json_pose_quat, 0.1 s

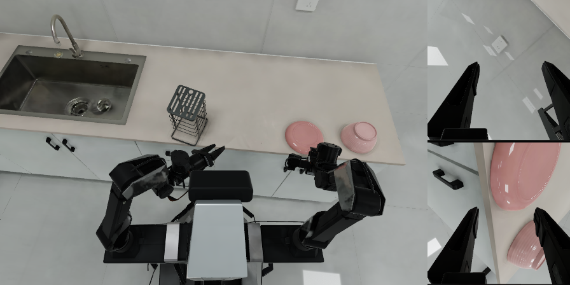R 310 -390 65, 70 -13 -70, 69 -12 71, 51. L 299 -13 156, 64 -76 -12, 49 52 -69, 59. Camera -134 22 988, 48 -2 -88, -1 -100 2
{"right": {"position": [0.310, -0.390, 0.065], "rotation": [0.297, 0.706, 0.595, 0.245], "gripper": 0.051}, "left": {"position": [0.299, -0.013, 0.156], "rotation": [0.449, 0.038, 0.749, -0.486], "gripper": 0.059}}

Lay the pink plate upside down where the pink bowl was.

{"right": {"position": [0.303, -0.389, 0.085], "rotation": [0.303, 0.704, 0.591, 0.251], "gripper": 0.052}, "left": {"gripper": 0.060}}
